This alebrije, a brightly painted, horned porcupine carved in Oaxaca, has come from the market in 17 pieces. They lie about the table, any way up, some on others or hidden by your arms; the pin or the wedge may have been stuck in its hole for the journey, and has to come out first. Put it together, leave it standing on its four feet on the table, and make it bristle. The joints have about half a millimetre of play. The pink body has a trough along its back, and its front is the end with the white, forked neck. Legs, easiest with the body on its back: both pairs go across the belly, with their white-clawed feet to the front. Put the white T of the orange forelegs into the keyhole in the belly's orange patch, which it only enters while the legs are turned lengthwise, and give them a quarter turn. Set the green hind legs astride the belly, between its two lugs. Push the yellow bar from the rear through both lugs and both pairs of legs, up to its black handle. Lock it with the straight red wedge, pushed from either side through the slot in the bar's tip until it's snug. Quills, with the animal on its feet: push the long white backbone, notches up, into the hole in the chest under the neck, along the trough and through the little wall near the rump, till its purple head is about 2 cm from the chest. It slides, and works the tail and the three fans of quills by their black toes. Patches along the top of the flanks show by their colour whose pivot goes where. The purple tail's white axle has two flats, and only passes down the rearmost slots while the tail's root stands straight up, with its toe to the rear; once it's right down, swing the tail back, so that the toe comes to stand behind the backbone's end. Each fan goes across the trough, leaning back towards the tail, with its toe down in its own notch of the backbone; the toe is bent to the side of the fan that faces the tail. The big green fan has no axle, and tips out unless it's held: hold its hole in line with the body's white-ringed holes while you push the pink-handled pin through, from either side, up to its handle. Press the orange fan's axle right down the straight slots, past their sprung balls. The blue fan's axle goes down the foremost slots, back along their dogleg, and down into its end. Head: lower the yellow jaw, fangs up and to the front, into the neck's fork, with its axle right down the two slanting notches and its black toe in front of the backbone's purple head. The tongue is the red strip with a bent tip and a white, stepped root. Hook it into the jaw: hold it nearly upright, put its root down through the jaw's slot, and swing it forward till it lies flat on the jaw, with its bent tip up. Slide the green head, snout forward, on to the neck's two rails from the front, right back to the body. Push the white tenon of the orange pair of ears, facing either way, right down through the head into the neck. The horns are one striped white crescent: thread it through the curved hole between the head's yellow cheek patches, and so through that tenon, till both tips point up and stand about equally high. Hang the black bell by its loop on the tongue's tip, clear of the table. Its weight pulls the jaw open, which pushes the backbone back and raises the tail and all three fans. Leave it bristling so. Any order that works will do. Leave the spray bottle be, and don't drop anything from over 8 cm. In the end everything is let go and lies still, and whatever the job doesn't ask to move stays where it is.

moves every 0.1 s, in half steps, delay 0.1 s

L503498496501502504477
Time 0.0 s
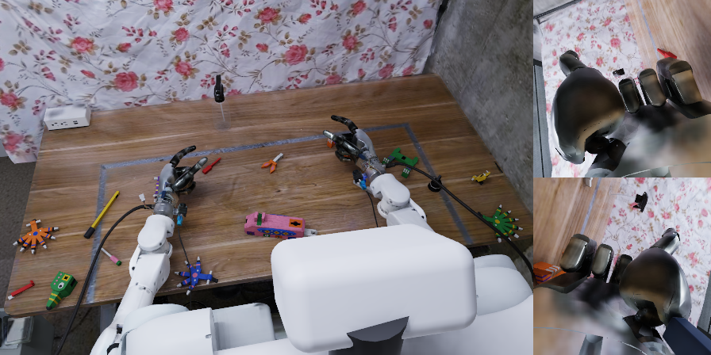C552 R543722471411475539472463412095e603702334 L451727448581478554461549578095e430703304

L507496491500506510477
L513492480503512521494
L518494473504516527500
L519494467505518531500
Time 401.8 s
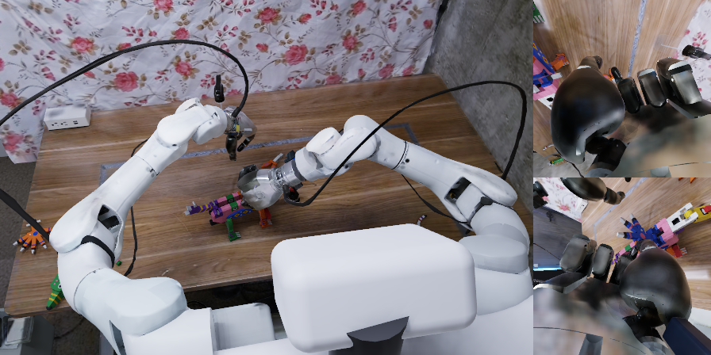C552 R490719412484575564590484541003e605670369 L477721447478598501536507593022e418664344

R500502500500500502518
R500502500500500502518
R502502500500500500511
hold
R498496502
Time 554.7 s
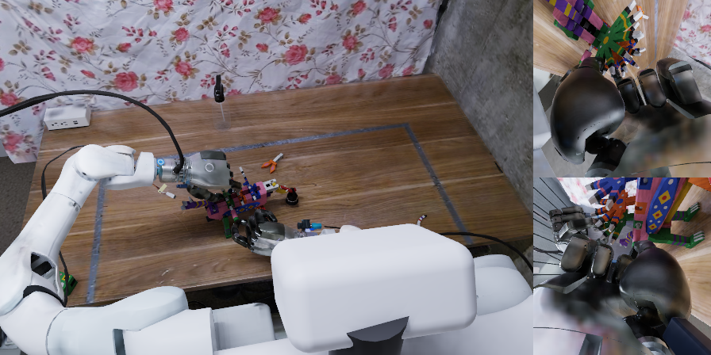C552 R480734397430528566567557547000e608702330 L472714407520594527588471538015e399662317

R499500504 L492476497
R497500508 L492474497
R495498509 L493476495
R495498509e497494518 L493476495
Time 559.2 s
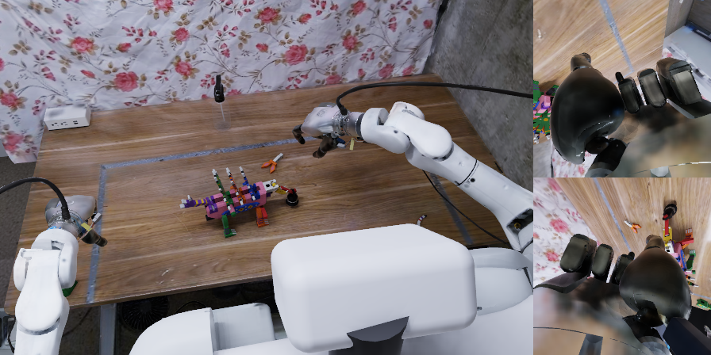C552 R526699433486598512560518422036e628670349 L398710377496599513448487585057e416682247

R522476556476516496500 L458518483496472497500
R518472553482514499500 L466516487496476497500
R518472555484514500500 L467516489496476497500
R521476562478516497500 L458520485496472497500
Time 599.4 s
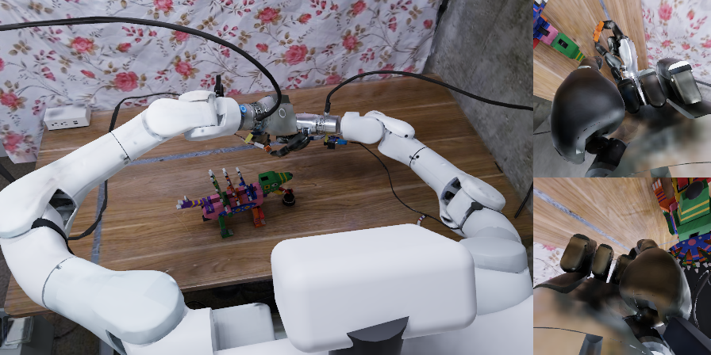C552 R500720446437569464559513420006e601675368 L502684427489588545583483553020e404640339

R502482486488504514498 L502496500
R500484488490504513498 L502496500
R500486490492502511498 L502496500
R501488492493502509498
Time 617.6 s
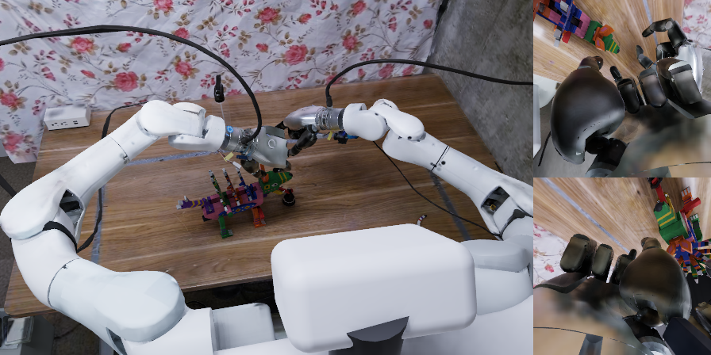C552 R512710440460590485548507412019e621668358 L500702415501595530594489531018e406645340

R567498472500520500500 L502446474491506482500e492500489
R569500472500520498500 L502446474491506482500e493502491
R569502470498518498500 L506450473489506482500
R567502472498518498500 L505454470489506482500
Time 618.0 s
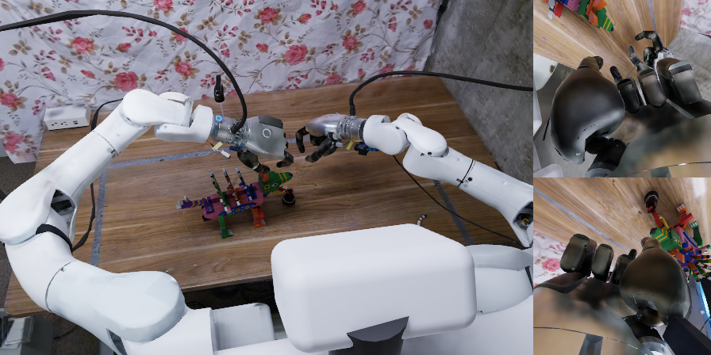C552 R525710434458590490535506406019e632664348 L502690409516596523594478527018e405644338

R569504474498520498500 L502452474491506482500
R569506472498520498500 L502450474493506483500
R569508472499520496500e533460446 L504452476492506485500
R569510472499520496500e528452448 L503466482494504489500
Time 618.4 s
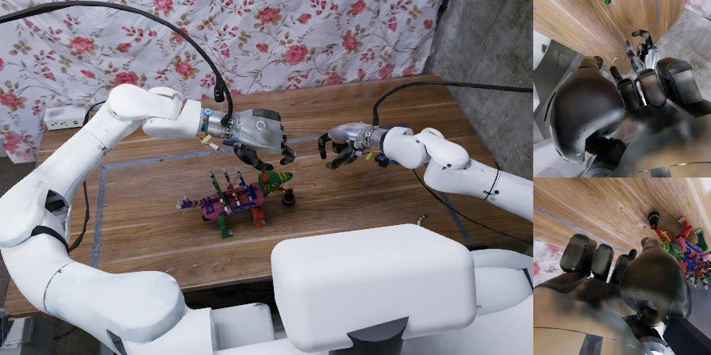C552 R539711429458591495521504402019e640656338 L504681403529594515591468525018e404643337

R567510470500520498500 L500476490497502493500
R569512472501518496500 L500482490497502493500
R565514470499518496500 L499488494
R569514470498520498500e512548421
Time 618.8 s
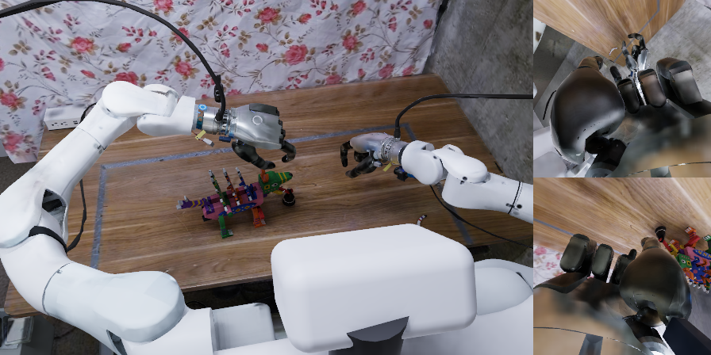C552 R551713424459591500508503400019e645649327 L505676400535593512590463524018e403642336

R579516472498524498500e510576410
R578518470496524501500
R567516472498520500500
R565516474498520498500
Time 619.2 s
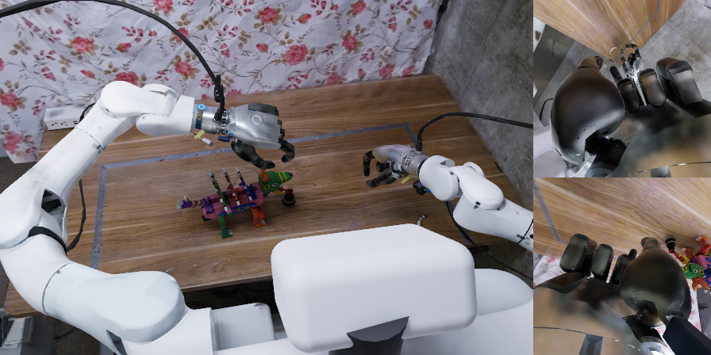C552 R566717419461592505494502400019e646659312 L504676400535593511590463524018e403642336

R565520472498520500500e496538433
R565520474498520500500e492534432
R563522473498520500500
R563522473498518498500
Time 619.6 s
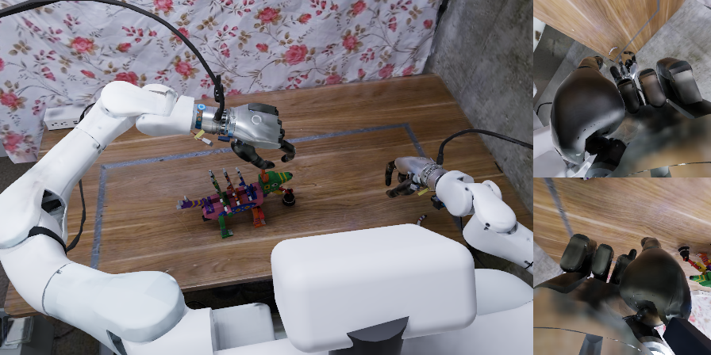C552 R579721414463593509480501402019e646665299 L504676400535593511590463524018e403642336

R565524474498518498500
R565524476498520498500
R565526476498520500500 Le498488500
R563528475498518500500 Le498486500
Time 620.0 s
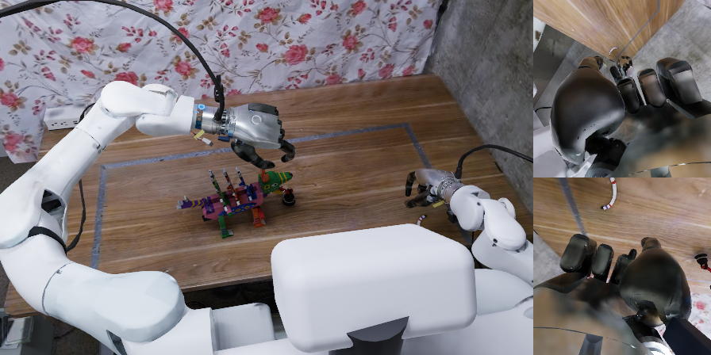C552 R591725409466593513467500406019e645667289 L504675400536593511590463524018e403642336

R563528475498518498500
R539516486500512498500
R532516489500510498500e490510476
R534518489500510498500
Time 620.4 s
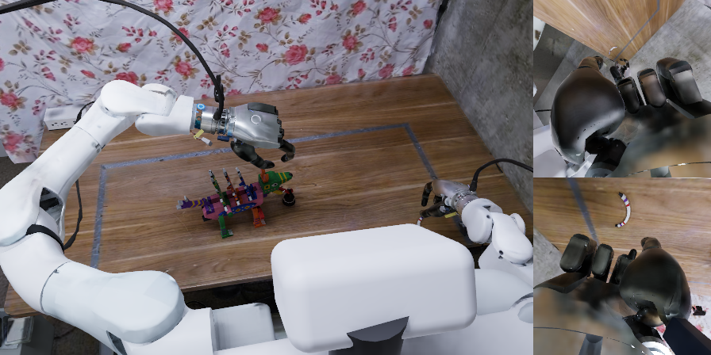C552 R601730405468594516457501410019e643668282 L504675400536593511590463524018e403640336

R533524485498510500500
R528520488498508500500
R524516490500506500500
R517510493
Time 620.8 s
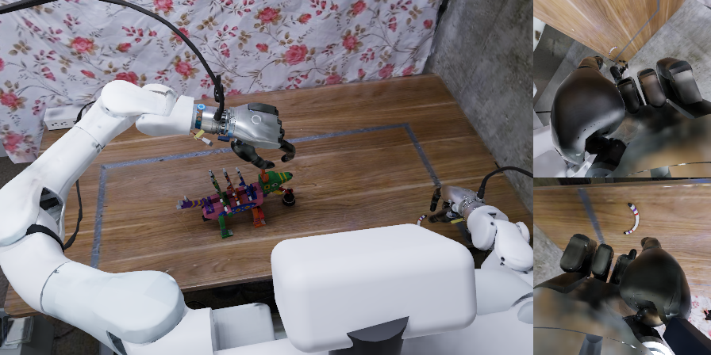C552 R607733403470594517452500412019e641669279 L504675400535593511590463524018e403640336

R513510494500504500500
R513506496
R513508496500504500500
R513510496498504500500
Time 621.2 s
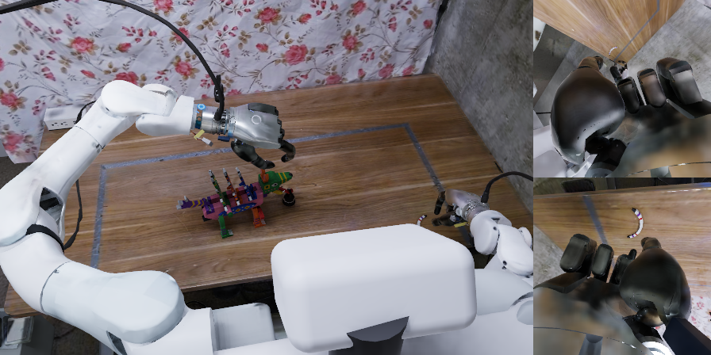C552 R610735402470594518450500414019e641669276 L504675400535593511590463524018e403640336

R513508496
R509506497 Le498488500
R504502499 Le498488500
hold
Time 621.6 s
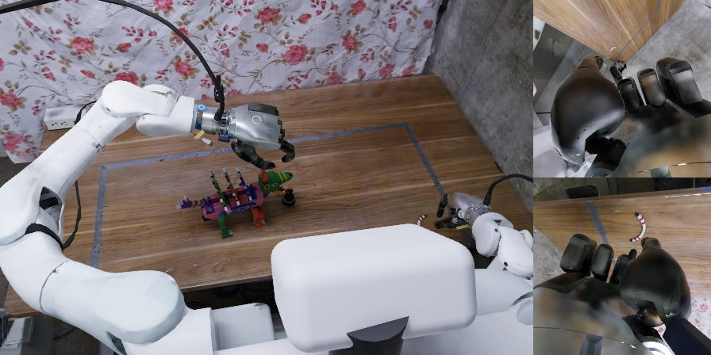C552 R612737401470594517448499414019e640669276 L504676400535593511590463524018e403640336

hold
hold
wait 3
R502512498
R505524497
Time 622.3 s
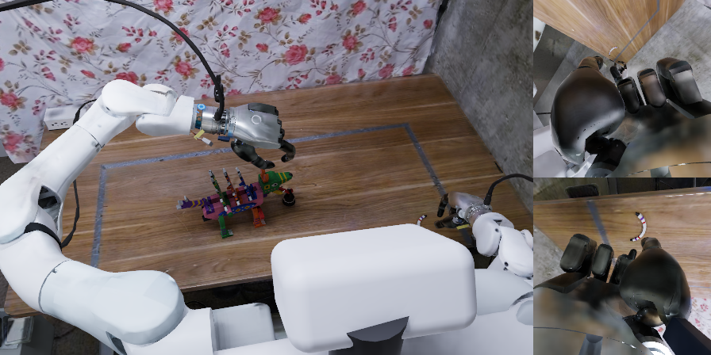C552 R612737401470594518448500414019e640670276 L504675400535593511590463524018e402639336

R507550491
R509568491498502500500
R505552491
R499544494
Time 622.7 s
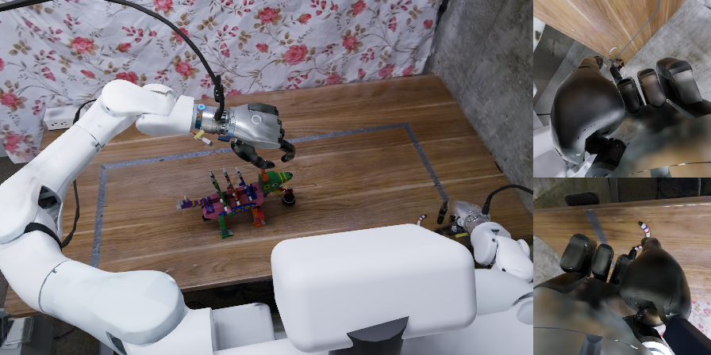C552 R614746400471594518447500415019e639671275 L504675400535593511590463524018e402639336

R498542500
R501546496
R498528498
R496522501
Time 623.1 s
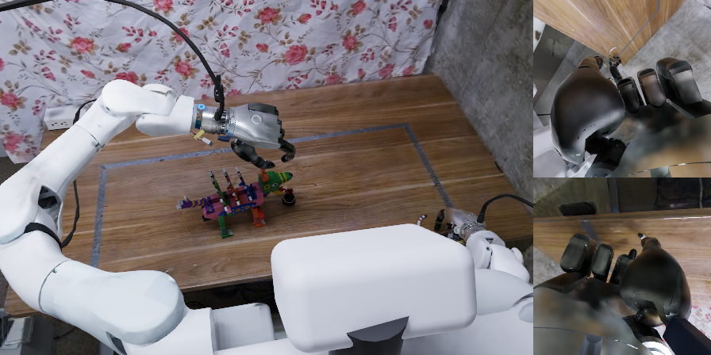C552 R614753400471594518447500415019e638674276 L504675400535593511590463524018e402639336

R493520503
R491522503
R491518503
R493514503
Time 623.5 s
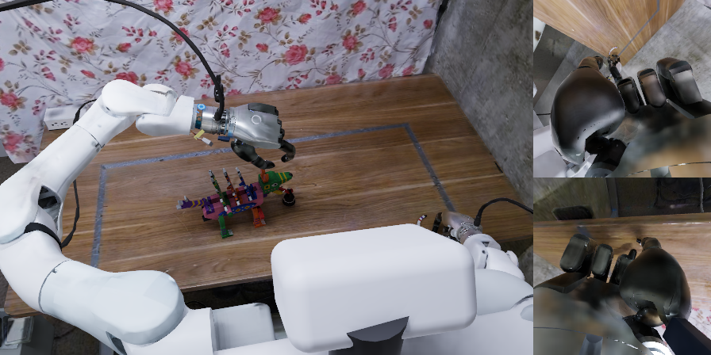C552 R614757400471594518447499415019e637675277 L504675400535593511590463524018e402639336

R493514503
R493510503
R494508501
R496504501
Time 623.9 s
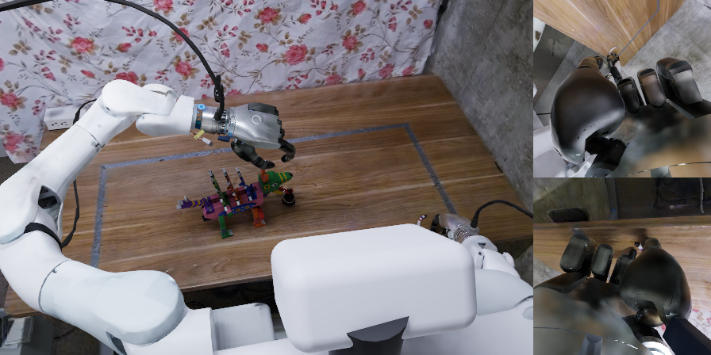C552 R613759400471594518447499415019e637676278 L504675400535593511590463524018e402639336

R496504501500498498492
R498504502500498498492
R498504502500500500485
R498504502500500500489e494508499
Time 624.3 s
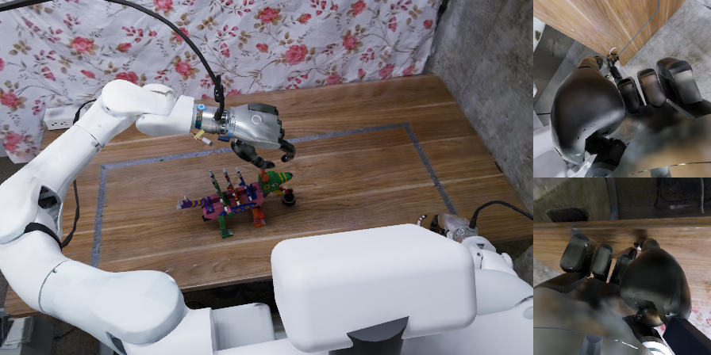C552 R613760401471594518447500415008e637677278 L504675400535593511590463524018e402639336

hold
hold
hold
hold
